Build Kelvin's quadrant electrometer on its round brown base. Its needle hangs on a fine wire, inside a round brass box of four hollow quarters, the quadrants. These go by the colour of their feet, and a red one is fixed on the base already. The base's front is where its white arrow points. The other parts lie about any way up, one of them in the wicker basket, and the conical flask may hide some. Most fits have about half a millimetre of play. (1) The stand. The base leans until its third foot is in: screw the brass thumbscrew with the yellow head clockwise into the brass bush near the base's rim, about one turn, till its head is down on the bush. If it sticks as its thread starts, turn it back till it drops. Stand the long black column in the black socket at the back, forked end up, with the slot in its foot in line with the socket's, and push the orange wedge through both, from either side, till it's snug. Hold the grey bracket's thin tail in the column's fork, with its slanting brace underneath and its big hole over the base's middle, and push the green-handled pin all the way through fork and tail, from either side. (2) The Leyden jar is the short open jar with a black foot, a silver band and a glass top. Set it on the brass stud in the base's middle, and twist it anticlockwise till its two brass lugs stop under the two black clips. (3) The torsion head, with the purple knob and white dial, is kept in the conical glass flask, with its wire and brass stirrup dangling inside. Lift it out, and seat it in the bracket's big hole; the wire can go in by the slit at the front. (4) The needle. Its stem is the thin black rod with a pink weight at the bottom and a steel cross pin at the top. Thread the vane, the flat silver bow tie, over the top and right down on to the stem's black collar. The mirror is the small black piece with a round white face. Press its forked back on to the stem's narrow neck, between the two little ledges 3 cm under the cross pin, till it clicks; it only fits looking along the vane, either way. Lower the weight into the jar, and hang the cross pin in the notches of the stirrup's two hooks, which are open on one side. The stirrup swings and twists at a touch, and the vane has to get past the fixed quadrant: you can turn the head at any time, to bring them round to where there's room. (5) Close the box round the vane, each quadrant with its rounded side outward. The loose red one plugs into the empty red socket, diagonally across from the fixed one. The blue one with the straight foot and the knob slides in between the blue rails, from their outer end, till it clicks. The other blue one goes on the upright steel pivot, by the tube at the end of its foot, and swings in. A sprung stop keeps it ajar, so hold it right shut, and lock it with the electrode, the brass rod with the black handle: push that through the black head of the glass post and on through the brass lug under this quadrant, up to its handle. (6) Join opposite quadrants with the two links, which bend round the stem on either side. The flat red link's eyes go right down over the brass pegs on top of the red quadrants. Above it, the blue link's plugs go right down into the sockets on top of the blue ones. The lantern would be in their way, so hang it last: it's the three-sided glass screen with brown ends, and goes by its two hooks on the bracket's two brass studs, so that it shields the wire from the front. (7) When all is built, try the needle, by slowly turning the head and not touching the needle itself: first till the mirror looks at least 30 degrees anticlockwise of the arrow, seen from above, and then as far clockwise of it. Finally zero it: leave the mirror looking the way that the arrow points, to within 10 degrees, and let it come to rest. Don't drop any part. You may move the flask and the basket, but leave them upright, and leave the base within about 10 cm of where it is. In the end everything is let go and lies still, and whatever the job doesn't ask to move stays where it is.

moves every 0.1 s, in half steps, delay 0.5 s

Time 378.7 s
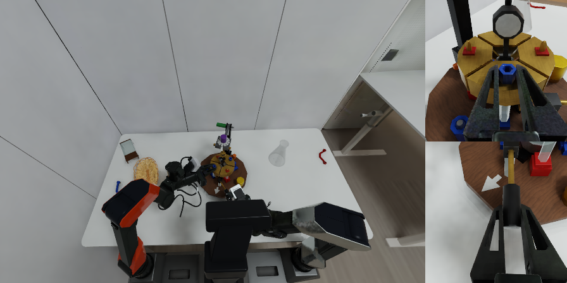C552 R510688324458550575588501548015 L498677351586513549549500413016

R491500518
R491500518
R491500516
R491500516
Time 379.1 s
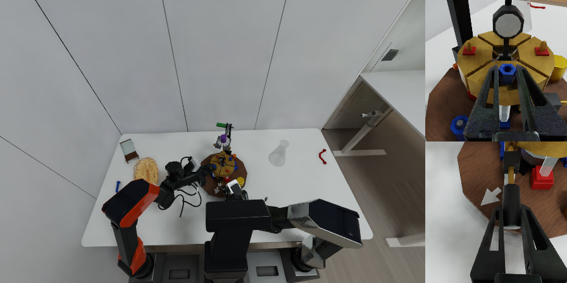C552 R507688328458550575588501548015 L498677351586513549549500413016

R491500516
R491500514
R493500510
R493500510
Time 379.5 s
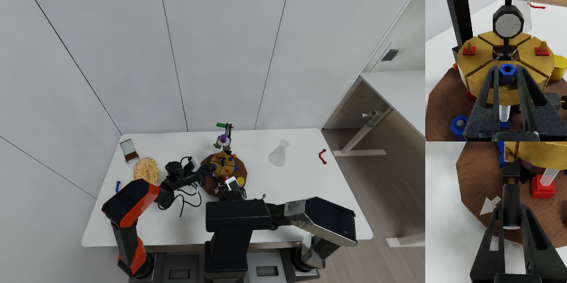C552 R506688331458551575588501548016 L498677351586513549549500413016

R493500510
R493500510
R493500510
R493500510
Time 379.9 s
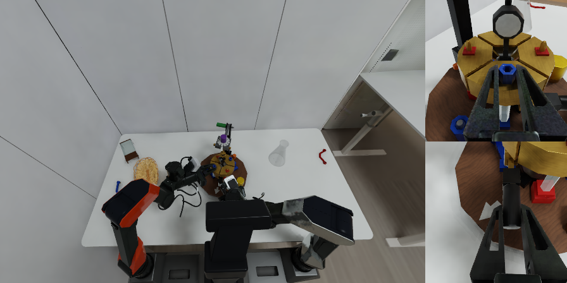C552 R505688332458551575587500548016 L498677351586513549549500413016

R493500510
R493500510
R493500510
R493500510
R493500510
R493500510
R493500510
R491500514
R489500517
R489500517
R489500517
R489500517
R491500518
R491500518
R489500517
R489500515
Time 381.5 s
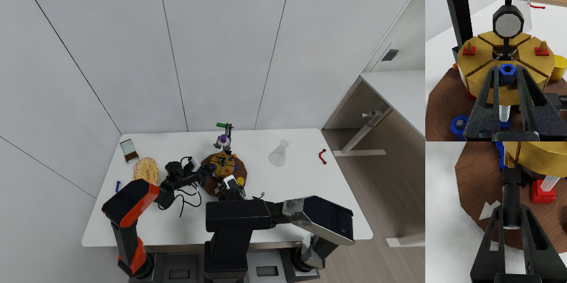C552 R505688332458551575587500549015 L498677351586513549549500413016

R491500518
R489498517
R489500515
R491498518
R491500518
R489500515
R496498508 L500500500500500500514
R500496498496502502490 L500500500500500500512
R500496500496502502514 L492498498500502500509
R500496500498500502512 L484496495
R505492490498500502509 L474494491502502500500
R511488481 L469492486
R513482475 L471494486
R512478473 L478494491
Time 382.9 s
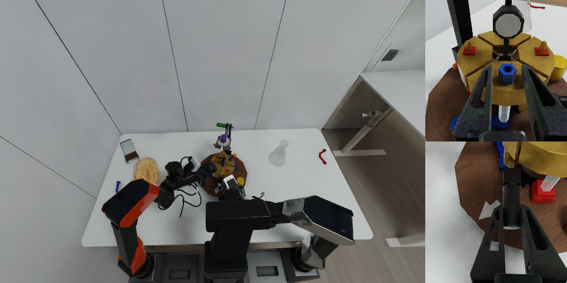C552 R505688332459552575587499549016 L498677350587513548549500413026

R509482476 L484494493
R509486480 L486494495
R509488482 L488494495
R509490482 L488496497
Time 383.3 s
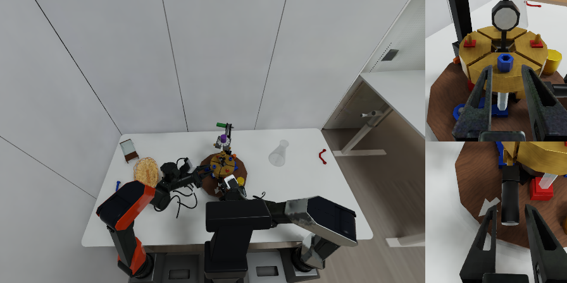C552 R506687331459553574587499549026 L494677348587514547547499412026

R507490482 L490494495
R507490482 L490494495
R505492486 L494494498
R502496492 L496496500
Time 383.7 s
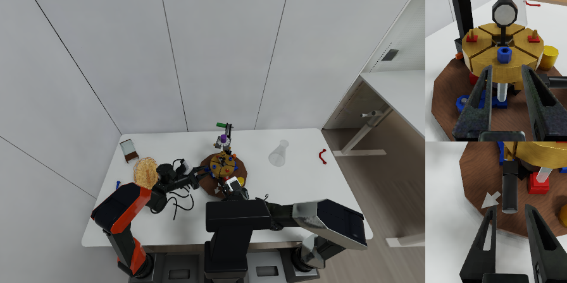C552 R508684328458553574587500549026 L491676346587514547548499412026

R500498494
R500500496
R500500496 L500496502
R500498496 L500496502
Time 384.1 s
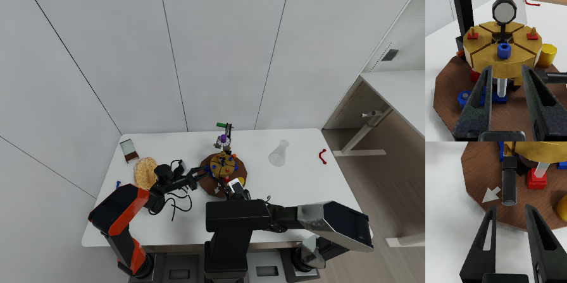C552 R509683326458553574587500549026 L489676345587514547548499412026

hold
hold
hold
hold
R530504508502502500500 L483482487500500500535
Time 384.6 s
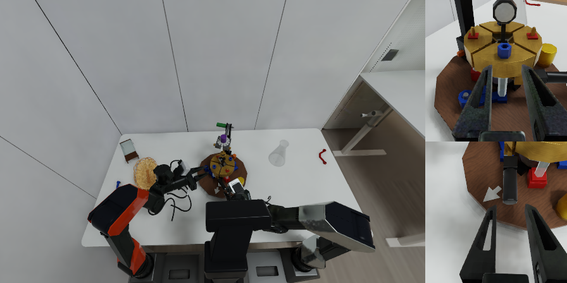C552 R509682325458553574587500549026 L489676345587514547548499412026

R557508517502504500500 L465462474498500500535
R573510522502506500500 L456452467500498502522
R577504524504506502500 L456450467500498502535
R579502524504506502500 L456450467498498500531
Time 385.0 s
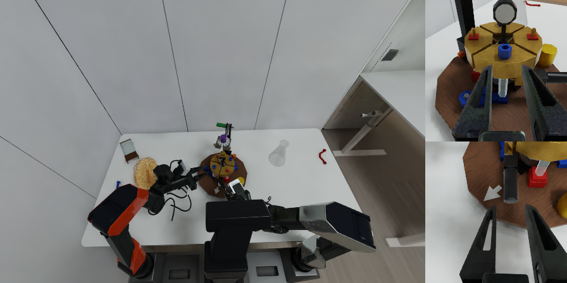C552 R509682325458553574587500549026 L489675345587513547548500412026

R579502524504508502500 L456450469500498500518
R579502526504508502500 L456448469
R579504526504506502500 L456448469500496502500
R579502526504508500500 L458450472
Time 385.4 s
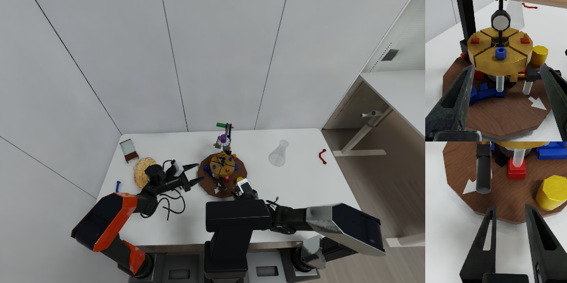C552 R518685327460552575588500547026 L483669341587514547547500412067

R581502525506510500500 L475466483
R581504525506508502500 L490486495
R581506525504508502500
R585506527504512500505
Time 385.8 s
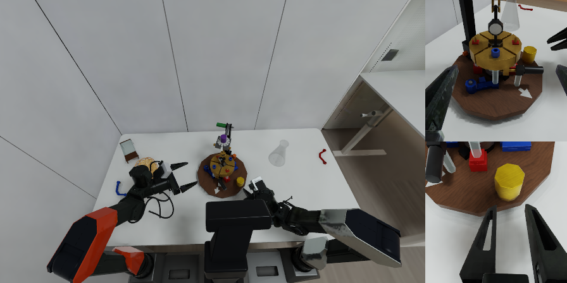C552 R532686331461551577589501545026 L475661334587516547548499412091

R585506527504512500505
R583506525504510500500
R585508525504512498500
R589510527502512498500
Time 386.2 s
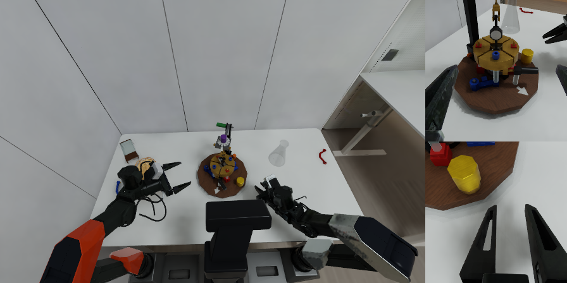C552 R545688335462549579590501543026 L470655331586515548549500413091

R585512525502512498500
R589514525502514498500
R587518525500512498500
R585520525498512500500
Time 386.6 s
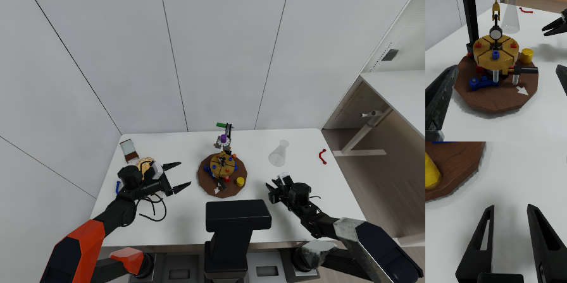C552 R558689339464547581592501540030 L470655331586516548549499413091

R587520525498512500500
R589520525500512500500
R585518525500512500500
R585522523498510500500
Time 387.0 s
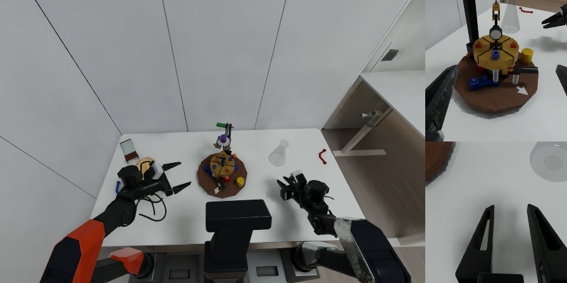C552 R572689343466544583593500537030 L470655331586516548549499413091

R585520523498508500500
R583520523498510502500
R583520523498510502500
R583520521500508502500
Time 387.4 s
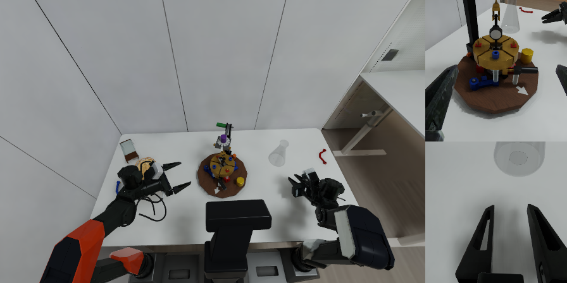C552 R586691347470543585594500533030 L470655331586516548549499413091

R581520521500508502500
R581522519500508502500
R581522521500506502500
R579522518500506502500
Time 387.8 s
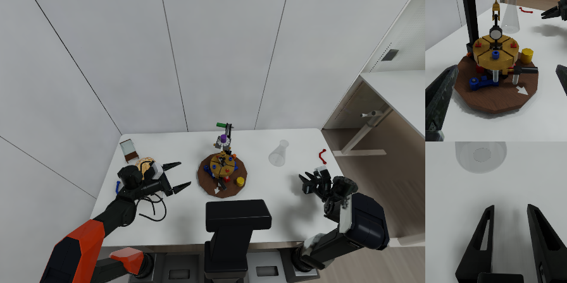C552 R600693351473542587596500529030 L470655331586516548549499413091

R581522519500506502500
R581522519500506500500
R579522518500508500500
R569522520500506502500
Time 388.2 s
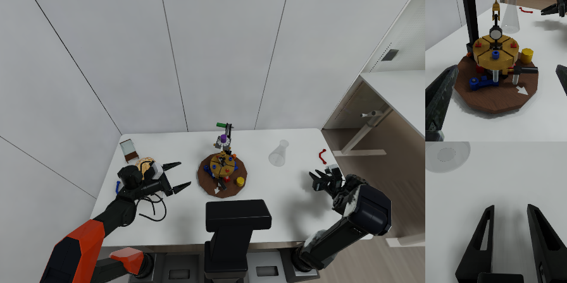C552 R614695355476540589597500526030 L470655331586516548549499413091

R557522519
R549520517500504502500
R539518514
R528516508
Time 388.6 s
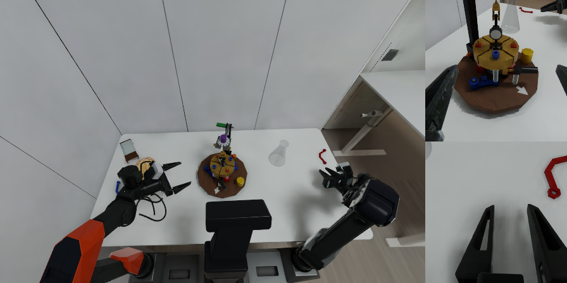C552 R628697359480539590598500522030 L470655331586516548549499413091

R513514511
R505514512
R501512516
R499510516
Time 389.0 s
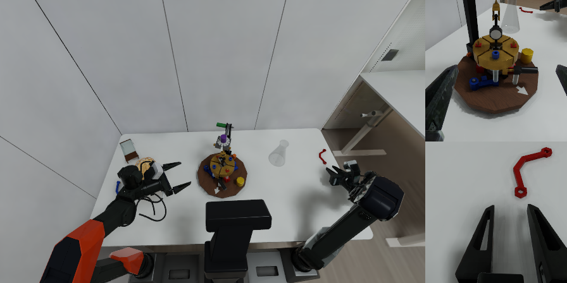C552 R638699363482538591598500520030 L470655331586516548549499413091

R497510516
R499510516
R497510514
R500508508
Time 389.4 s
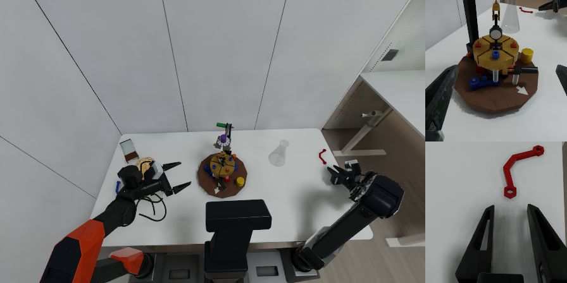C552 R640701365482538591598500519030 L470655331586516548549499413091

R500506504
hold
hold
hold
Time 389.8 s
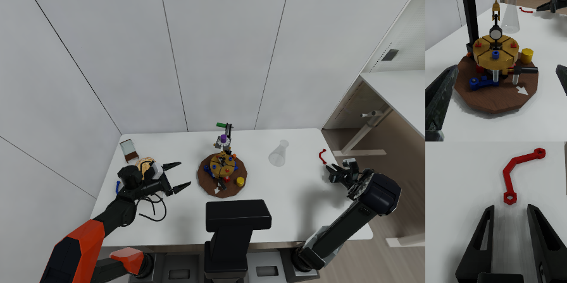C552 R640702367482538591598500519030 L470655331586516548549499413091

R499508514
R499514524
R495518526
R495516520
R495514516
R495510516
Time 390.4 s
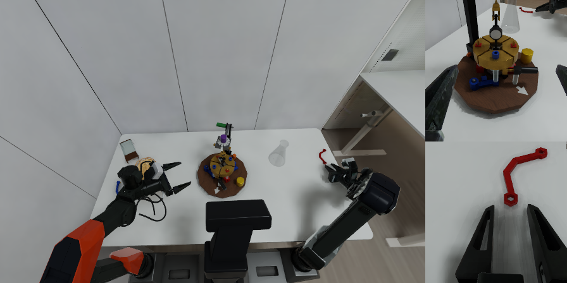C552 R640702368482538591598500519030 L470655331586516548549499413091

R497510514
R497510512
R497510512
R497508512
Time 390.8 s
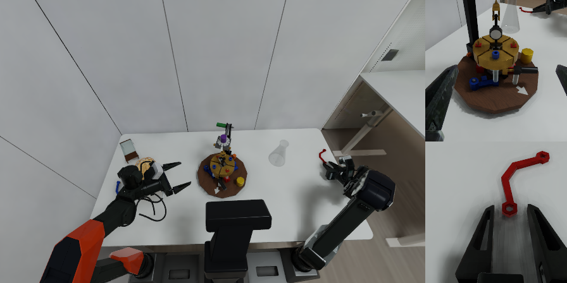C552 R639704373482538591598500519030 L470655331586516548549499413091

R498506508
R498506502
R498506500498500502470
R498506500498500502470
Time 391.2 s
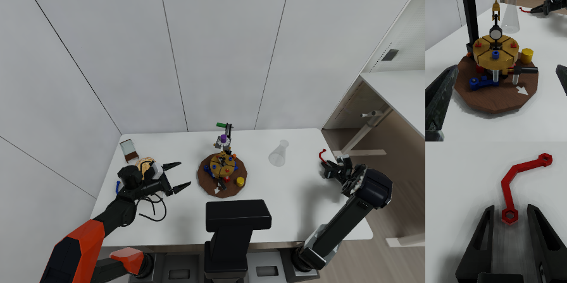C552 R639706375482538591598500519030 L470655331586516548549499413091

R498506498498500502484
R498506498498500502487
R500506498498500502487
R500504498500500502487
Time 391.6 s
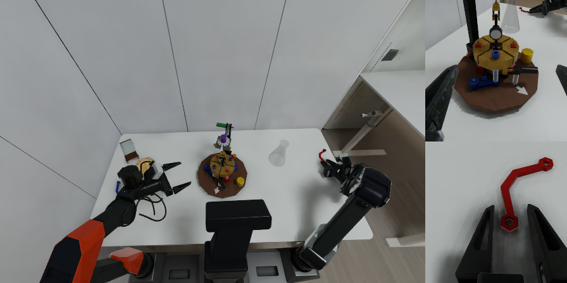C552 R638706376482538591598499519023 L470655331586516548549499413091

R500504498
R500504498
R500504498
R500504498
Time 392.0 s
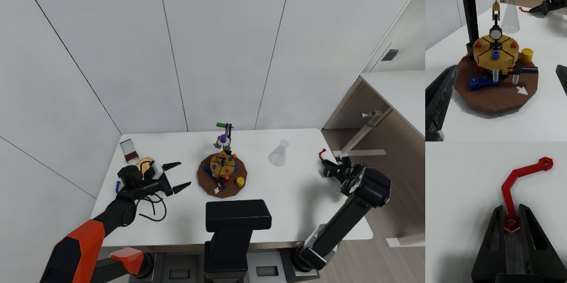C552 R638706377482538591598500519014 L470655331586516548549499413091

R498504498
R498504498
R498504498
R498504498
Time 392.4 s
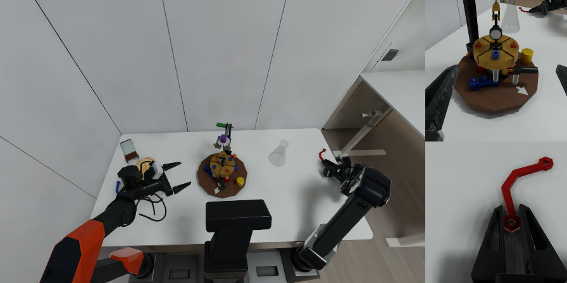C552 R638706377482537591598500520014 L470655331586516548549499413091

R498504498
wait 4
R500486498
R500470498498500498490
R502456500
R506442504504500494490
R510444509509500490490
R511452511513500489490
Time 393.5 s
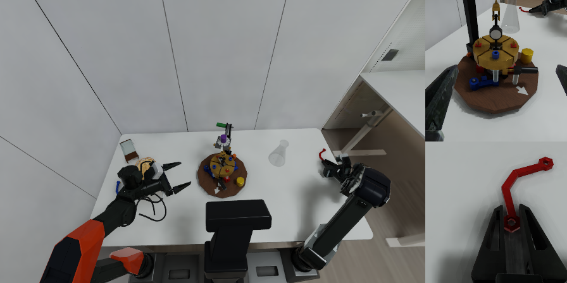C552 R638706376482537591598500520014 L470655331586516548549499413091

R511460511511500489490
R511466511511500489490
R509468511511500491490
R509468511509498490490
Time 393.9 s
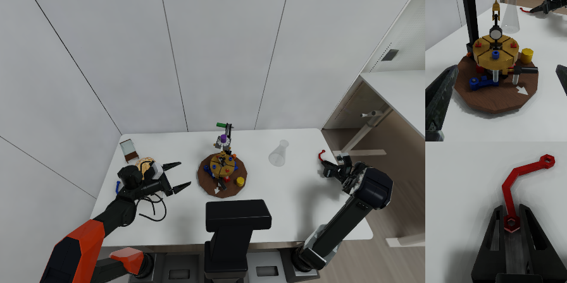C552 R637704375480542589598507519014 L470655331586516548549499413091

R508476506506498492490
R506484504504500494490
R504492502
hold
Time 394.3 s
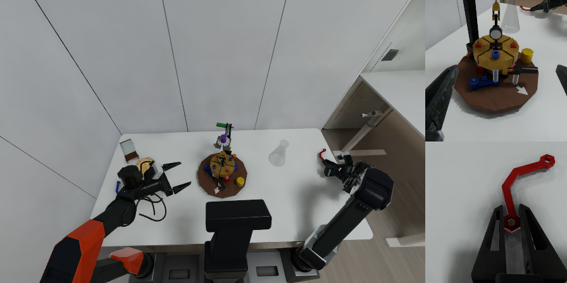C552 R637702375480541589598505519014 L470655331586516548549499413091

hold
hold
hold
hold
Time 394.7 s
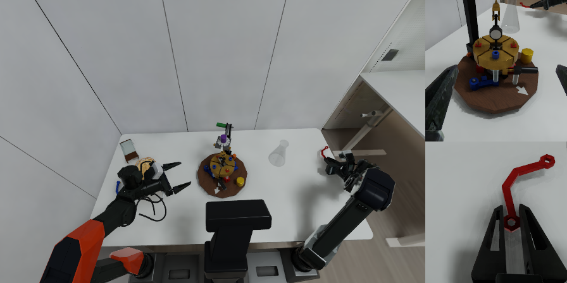C552 R638699376481539590598502519014 L470655331586516548549499413091

R481490479
R462478458
R451468447
R451458447
R449456447
R449456447
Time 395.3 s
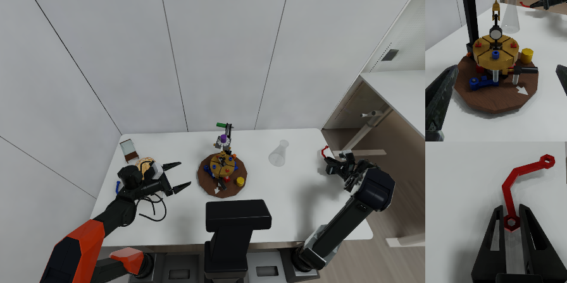C552 R638699376482539590598501520014 L470655331586516548549499413091

R449458445
R449458445
R449460447
R441462453504496498490
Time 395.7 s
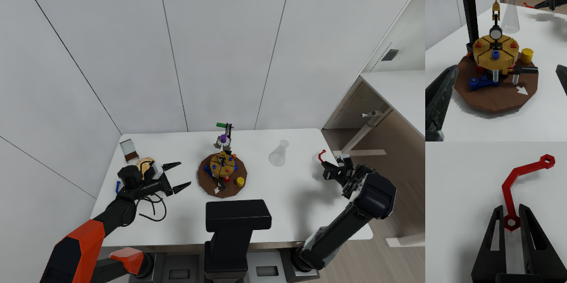C552 R629695367481540590598502520014 L470655331586516548549499413091

R434464458504490498490
R430468464502486498490
R426472470502484496490
R421474472504482498490
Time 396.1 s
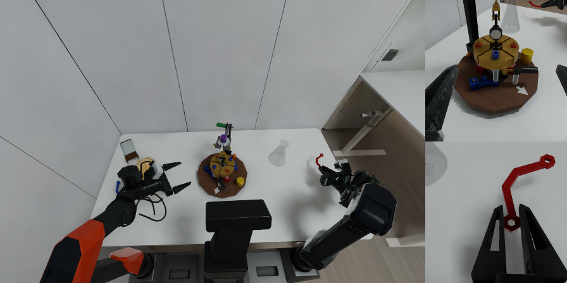C552 R620689357481539590598502520014 L470655331586516548549499413091

R421478474502482498490
R419480473502482498490
R417478471502480500490
R419480471502480500490
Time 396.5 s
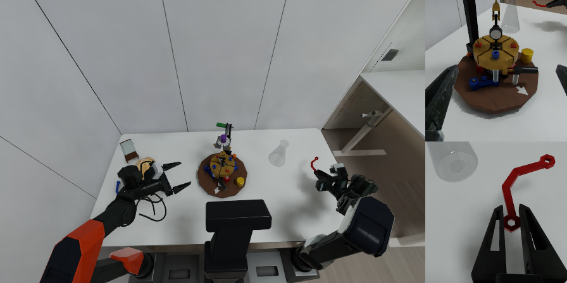C552 R609685349477540589597502524014 L470655331586516548549499413091

R421480472502482500490
R417480471500480502490
R418480469502480500490
R420480469502480500490
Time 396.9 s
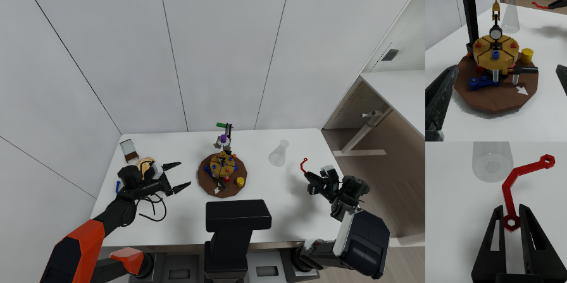C552 R595682345468540586594501535014 L470655331586516548549499413091

R416478469502478502490
R418480469502478502490
R418478469502478500490
R416480467502478502490
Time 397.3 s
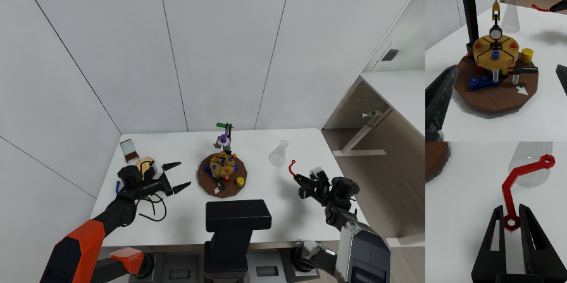C552 R582679340459540582589501545014 L470655331586516548549499413091

R416478467502478502490
R416482467500476502490
R414480467500476502490
R416484467498476502490
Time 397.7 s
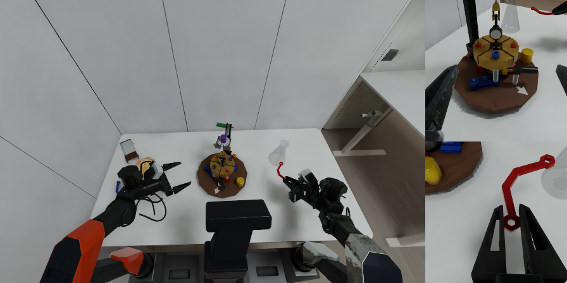C552 R568676335450541577584500554014 L470655331586516548549499413091

R414486465498474502490
R416488465498476502490
R416490465496478502490
R416490467496478500490
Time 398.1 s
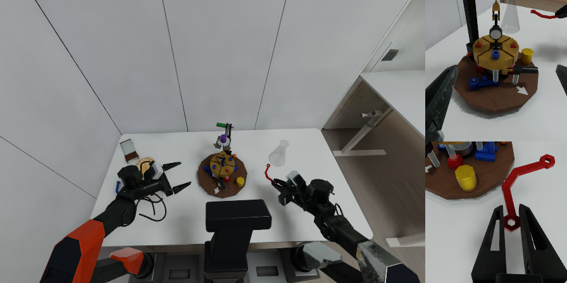C552 R554673331443540571578499563014 L470655331586516548549499413091

R416492467496478500490
R418494467494478500490
R417502475494480500490
R415506483496482500490
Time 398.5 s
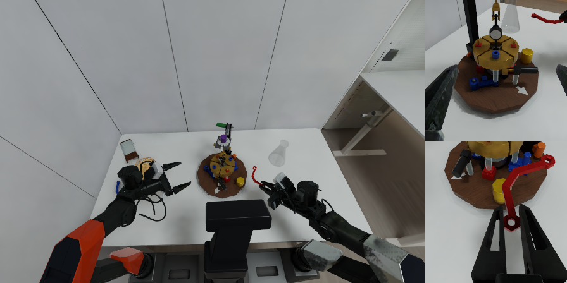C552 R540669326434539564569499572014 L470655331586516548549499413091

R419514487494484498490
R425526510494490496490
R432536532496496496490
R440542539496498496490
